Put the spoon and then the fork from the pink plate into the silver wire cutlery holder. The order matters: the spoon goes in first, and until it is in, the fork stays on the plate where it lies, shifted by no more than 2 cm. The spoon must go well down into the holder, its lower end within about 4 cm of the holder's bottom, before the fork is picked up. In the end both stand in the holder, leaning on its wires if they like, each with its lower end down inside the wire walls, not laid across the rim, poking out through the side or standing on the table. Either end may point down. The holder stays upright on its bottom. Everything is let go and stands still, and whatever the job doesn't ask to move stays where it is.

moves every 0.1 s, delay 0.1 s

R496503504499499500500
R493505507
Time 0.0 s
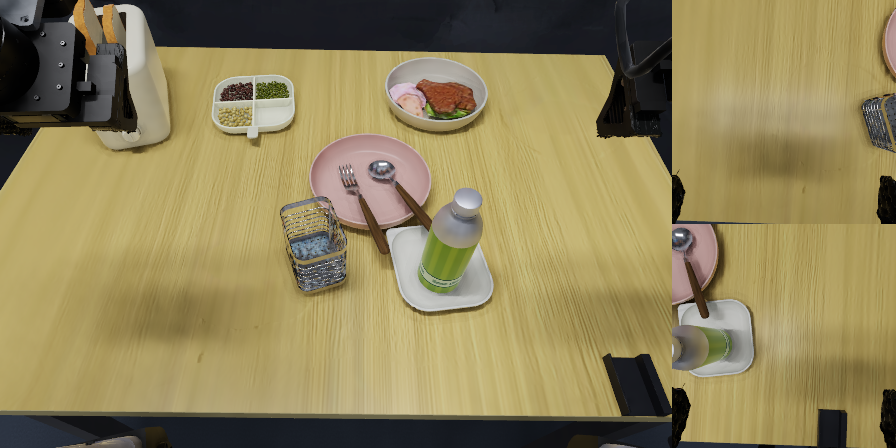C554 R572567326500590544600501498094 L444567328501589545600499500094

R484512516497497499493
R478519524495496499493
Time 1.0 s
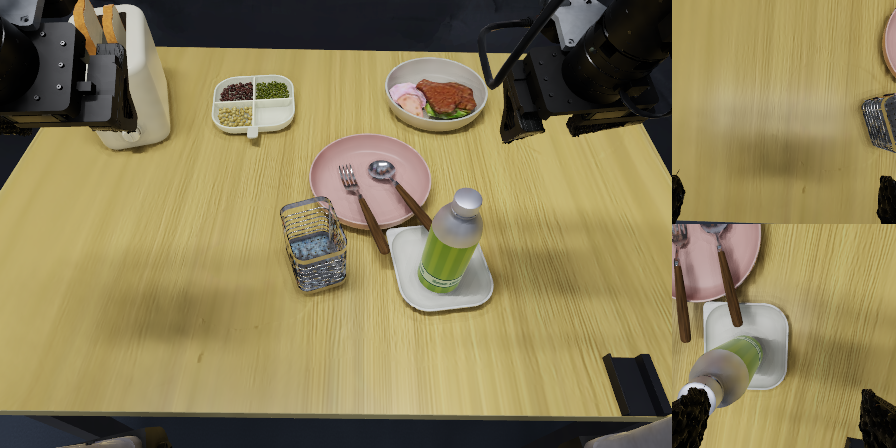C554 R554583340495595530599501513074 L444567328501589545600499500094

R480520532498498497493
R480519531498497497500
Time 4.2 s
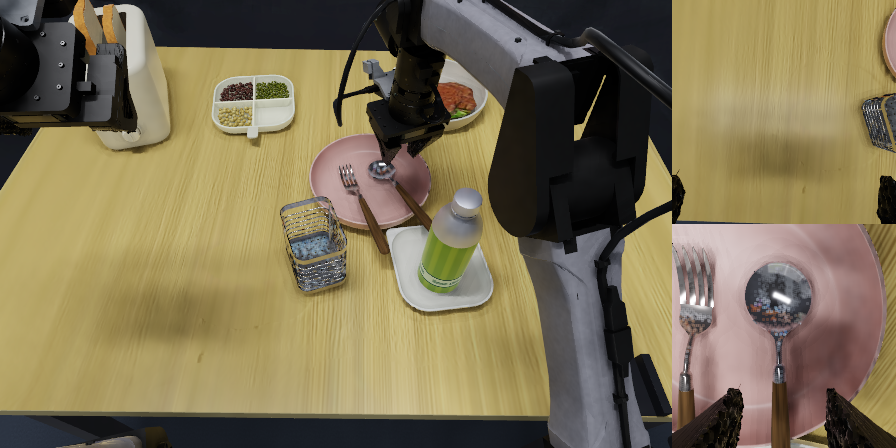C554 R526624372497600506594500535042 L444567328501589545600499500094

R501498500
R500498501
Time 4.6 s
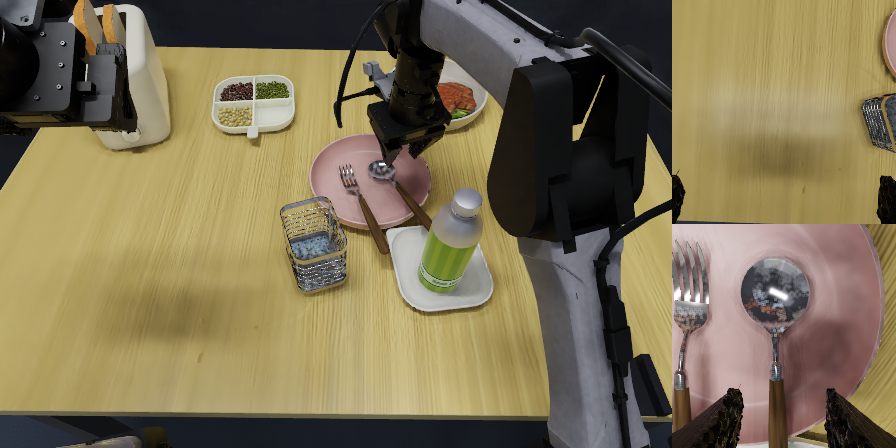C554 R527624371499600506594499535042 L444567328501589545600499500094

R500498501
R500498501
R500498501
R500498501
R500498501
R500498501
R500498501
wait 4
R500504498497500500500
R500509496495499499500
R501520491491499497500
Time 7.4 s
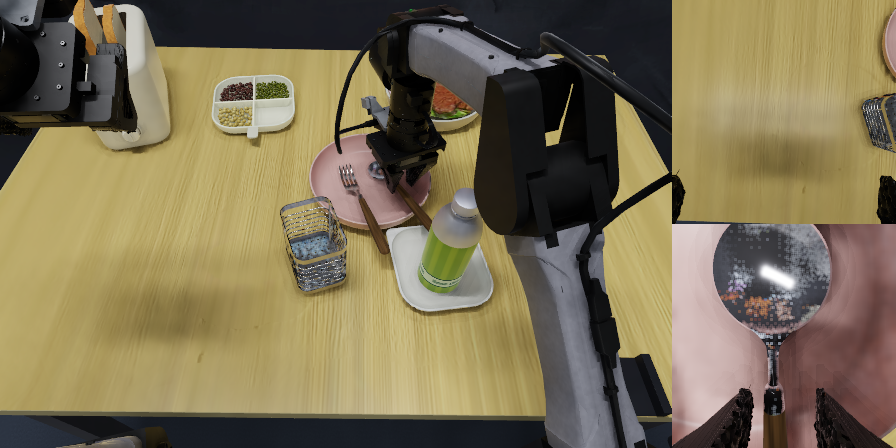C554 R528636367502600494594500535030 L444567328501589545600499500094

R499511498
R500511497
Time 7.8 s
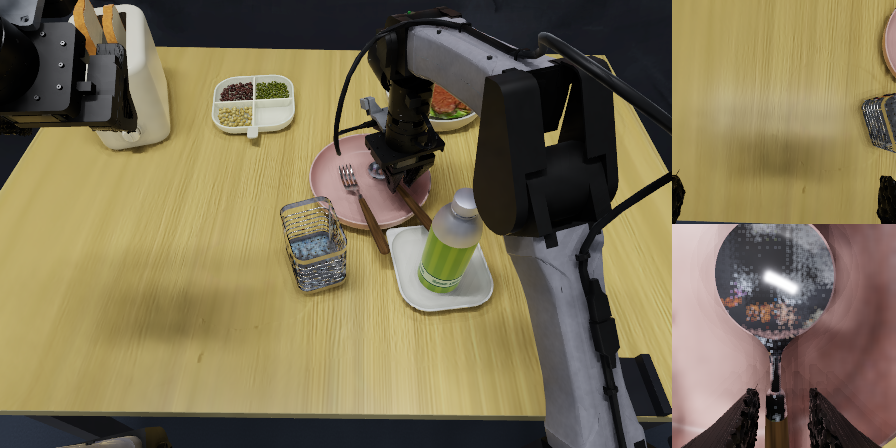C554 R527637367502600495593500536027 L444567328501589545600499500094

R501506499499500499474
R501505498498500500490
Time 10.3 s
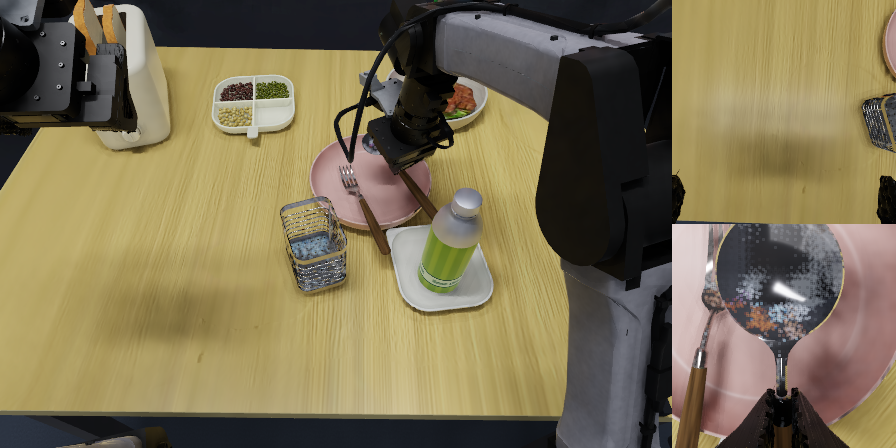C554 R524623365491598519590500545010 L444567328501589545600499500094

R473426509528494517491
R471426507530494517491
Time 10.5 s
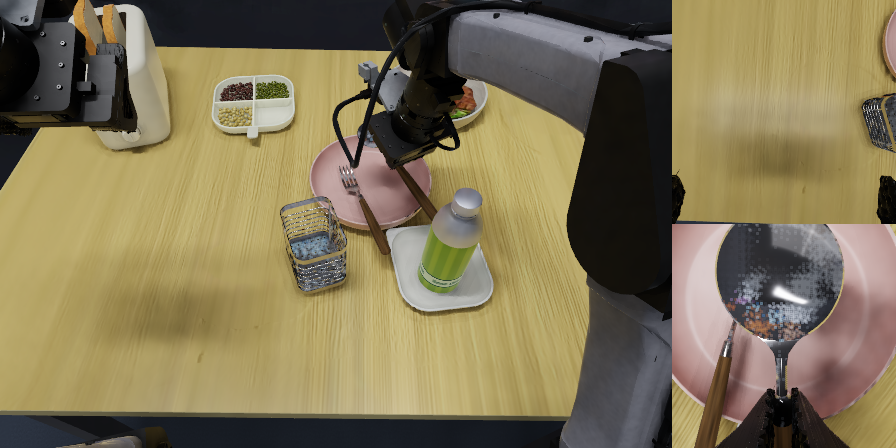C554 R522617364485595527588500547010 L444567328501589545600499500094

R469424499531493518491
R473430503527494516491
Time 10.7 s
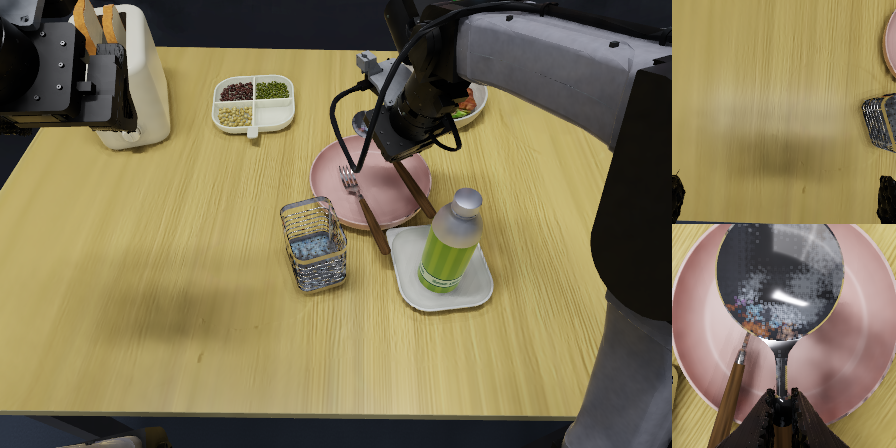C554 R520613363481592534587500549010 L444567328501589545600499500094

R471425505529495518491
R470425504531495519491
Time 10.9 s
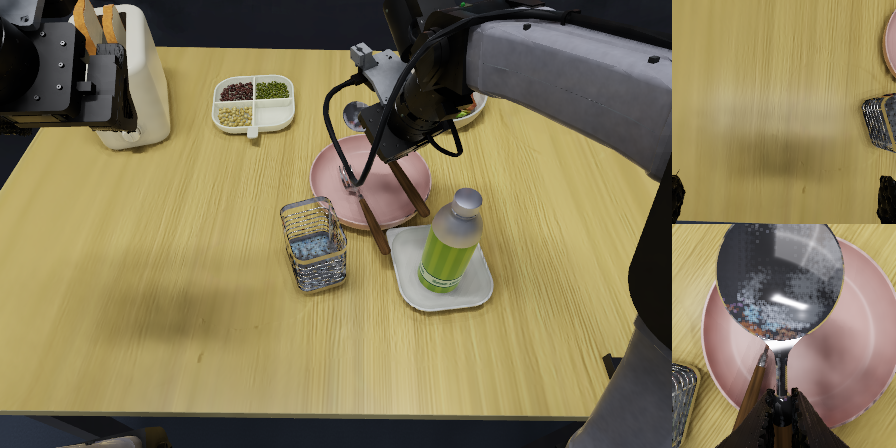C554 R517608362476588541586499551010 L444567328501589545600499500094

R466423496533494520491
R471427500529495518491
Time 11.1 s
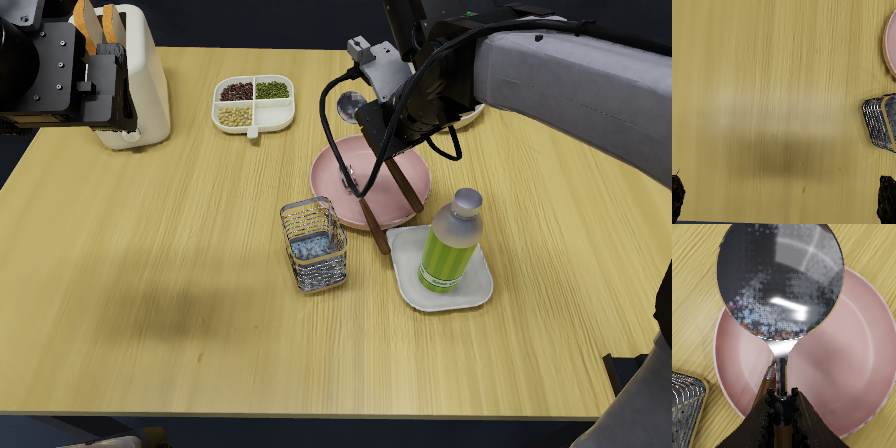C554 R514605360472583548584498554010 L444567328501589545600499500094

R469421501531496520491
R468420500533496521491
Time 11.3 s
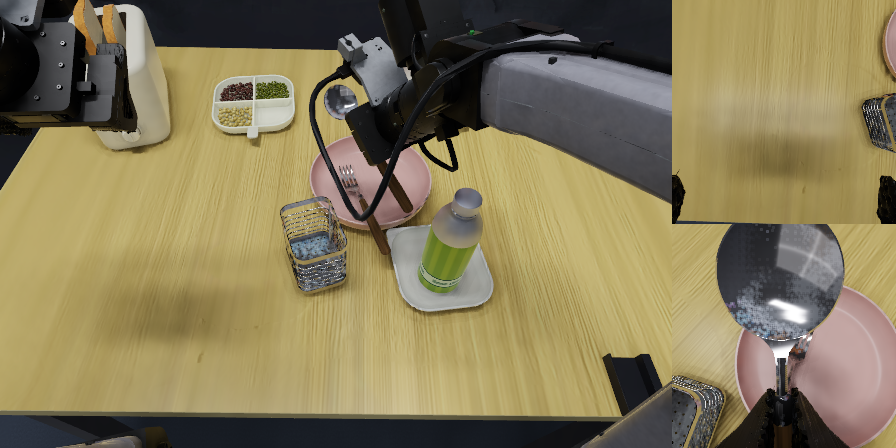C554 R510600359467577554583496556010 L444567328501589545600499500094

R474430498527497519491
R470425496530496520491
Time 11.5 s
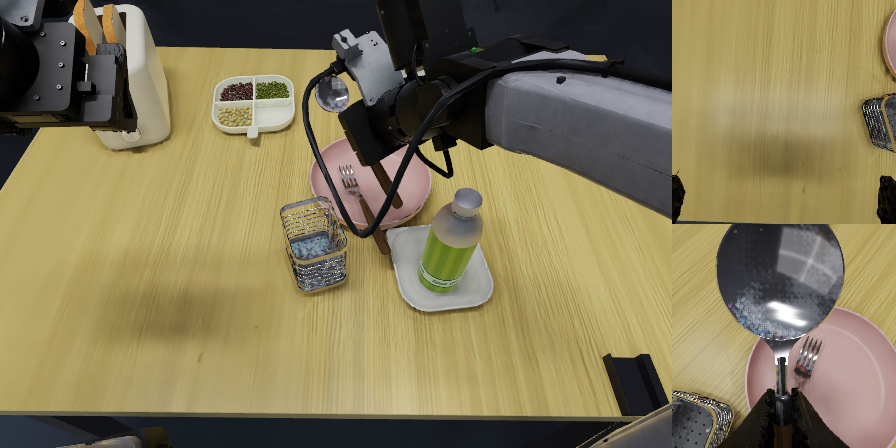C554 R506597357462571559581495558010 L444567328501589545600499500094

R479430502526498518491
R476428495529498519491
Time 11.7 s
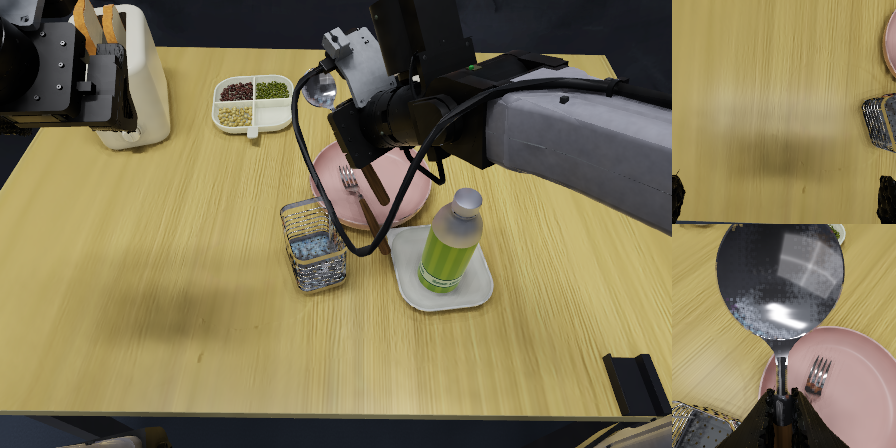C554 R503594356457565563580495559010 L444567328501589545600499500094

R470431489530498520491
R465433482532498521491
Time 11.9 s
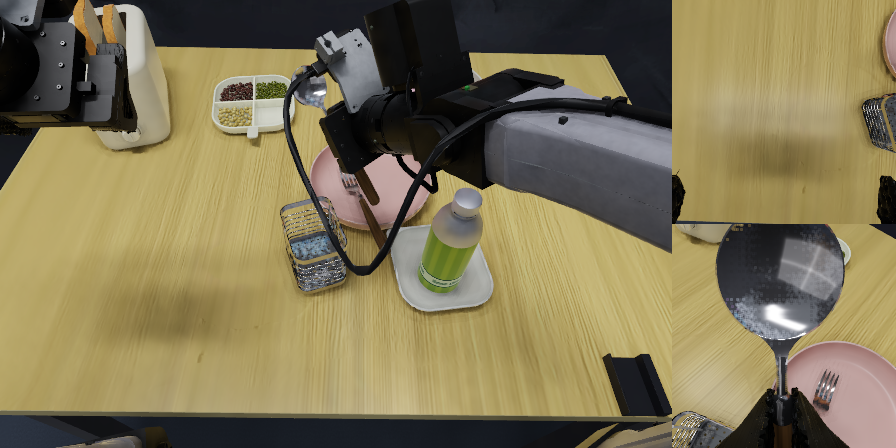C554 R499593354454559566579493561010 L444567328501589545600499500094

R474435488527500520491
R479440493523501518491
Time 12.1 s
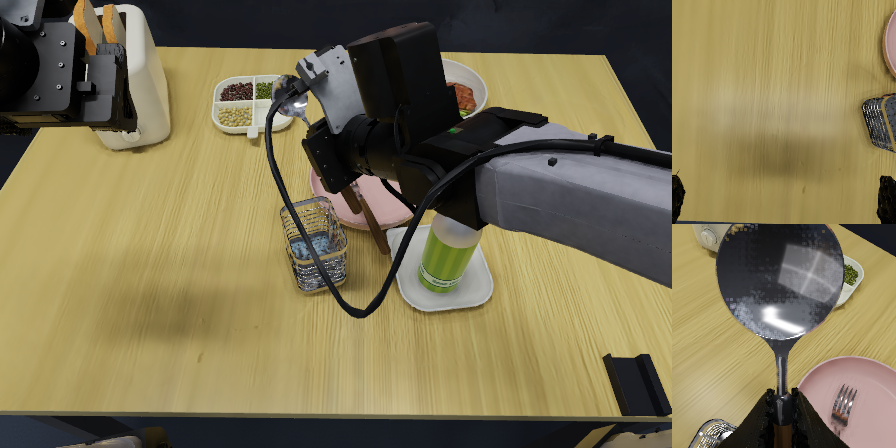C554 R493593350450553568577491564010 L444567328501589545600499500094

R484444496519502517491
R486451494517502515491
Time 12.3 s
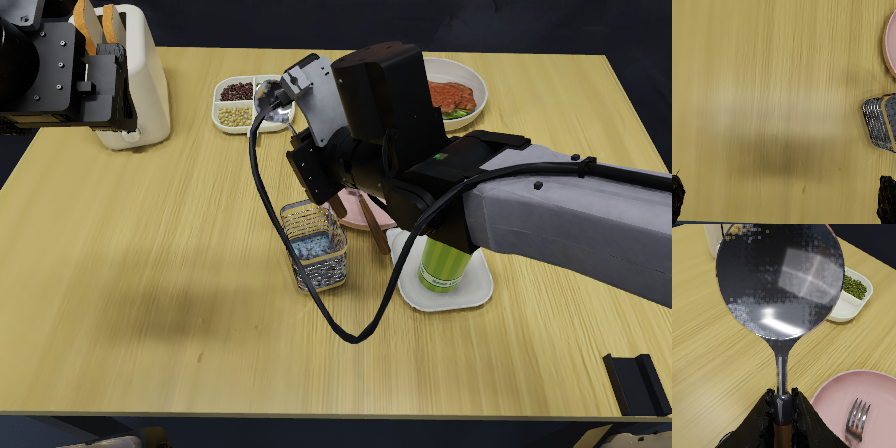C554 R490593348448548570576490564010 L444567328501589545600499500094

R485455492515501514491
R489456494513501513491
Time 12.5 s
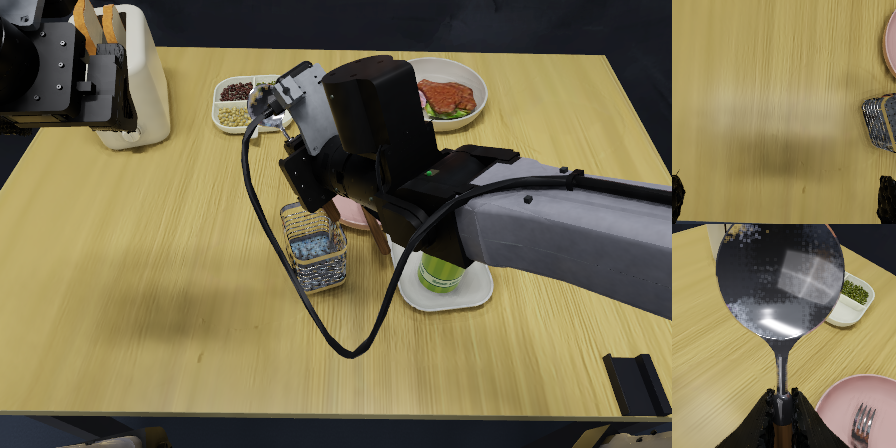C554 R487594347447546571576489564010 L444567328501589545600499500094

R493456497511501513491
R495458499510501512491
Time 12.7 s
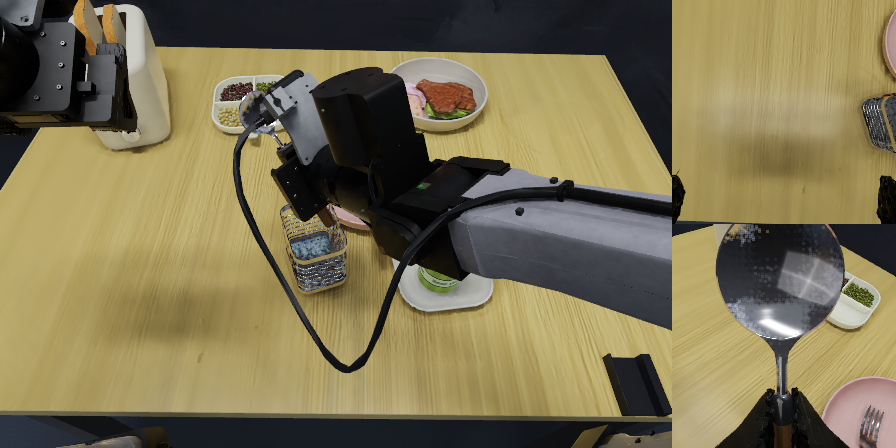C554 R486594345446545571576488564010 L444567328501589545600499500094

R495460499509500512491
R494462498509500511491
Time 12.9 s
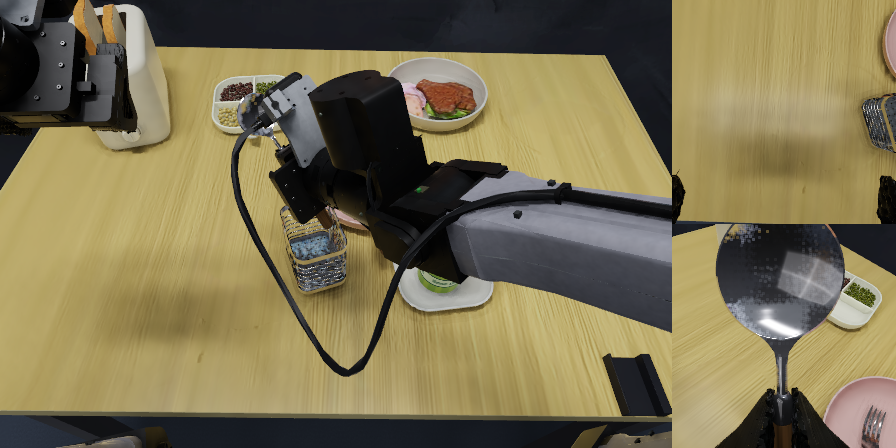C554 R485594345446545571576488564010 L444567328501589545600499500094

R493463497508500511491
R493464497508500511491
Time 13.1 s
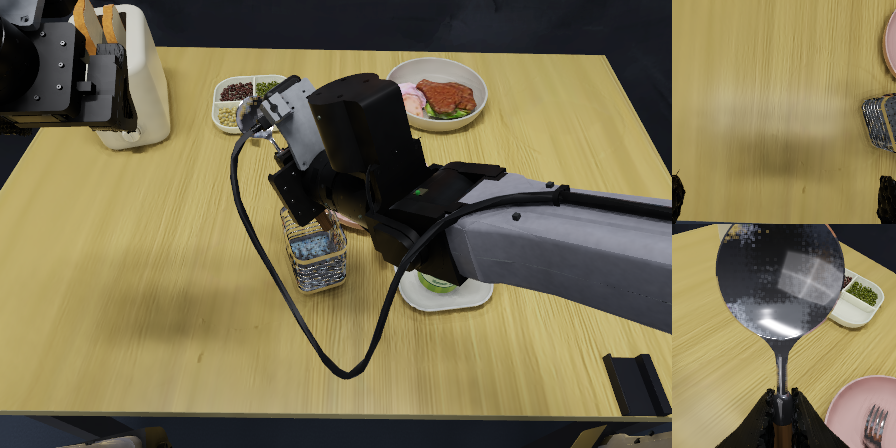C554 R485595344446546571575488565010 L444567328501589545600499500094

R495464499508500511491
R497463501508501511491
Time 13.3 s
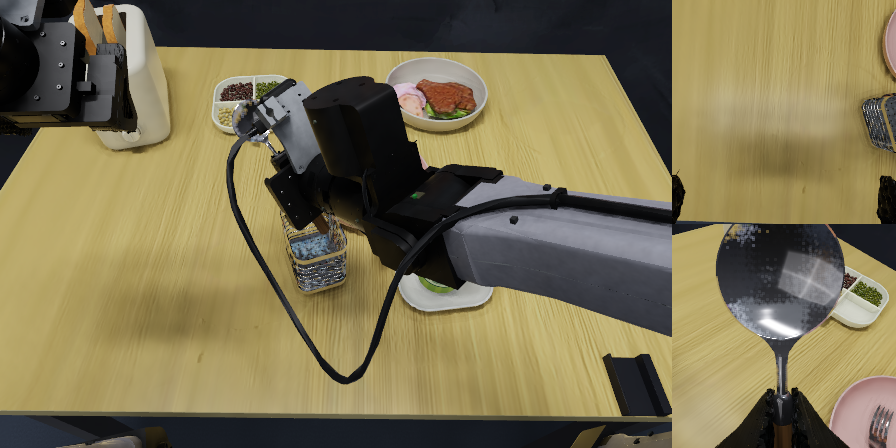C554 R484595343446546570575488566010 L444567328501589545600499500094

R497461502509501511491
R496460503509501512491
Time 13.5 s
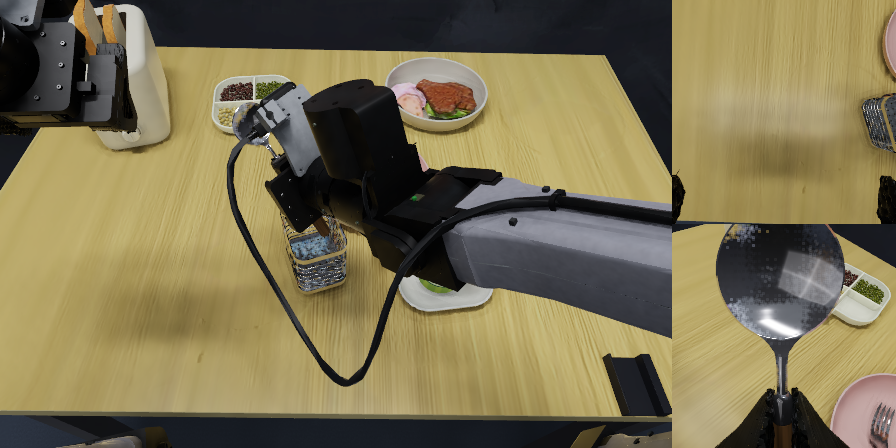C554 R484596343446546570574488566010 L444567328501589545600499500094

R497460503509501512491
R496460503509501512491
R497462502508501511491
